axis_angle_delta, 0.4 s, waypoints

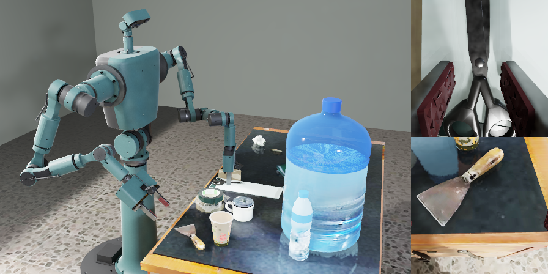R 323 -421 100, 78 0 -63, -2 -100 -3, 86. L 426 45 20, 0 0 -100, 21 -98 0, 27. Camera 948 -1674 871, -32 88 -34, 94 34 0

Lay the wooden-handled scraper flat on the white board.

right rotation: 0.55 -0.61 -0.57 0.1
left position: 0.0 0.1 3.7; rotation: -0.75 -0.35 0.56 0.2; gripper: 2.8
